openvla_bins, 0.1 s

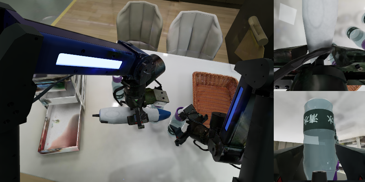R 160 127 673, -54 -19 82, -79 46 -41, 55. L -5 79 566, 2 59 80, -16 -79 59, 54. Camera 693, 3 -60 -80

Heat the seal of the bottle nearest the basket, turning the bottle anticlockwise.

128 128 127 129 118 115 125 128 128 128 128 128 128 42
